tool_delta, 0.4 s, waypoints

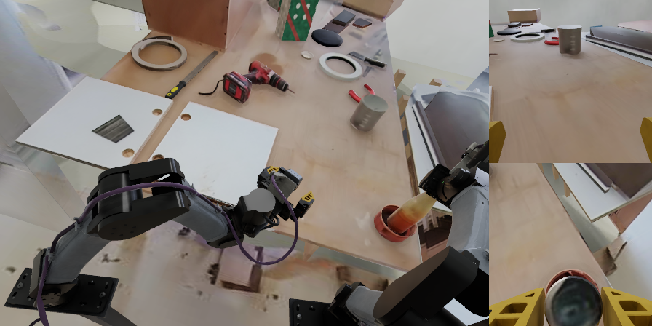R 540 488 354, 48 70 53, 74 0 -67, 35. L 204 578 400, 68 4 73, 74 -2 -68, 92. Camera 706, 10 78 62, 99 -13 0

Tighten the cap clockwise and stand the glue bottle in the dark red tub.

R496498501501494499537 L500500500500499500501
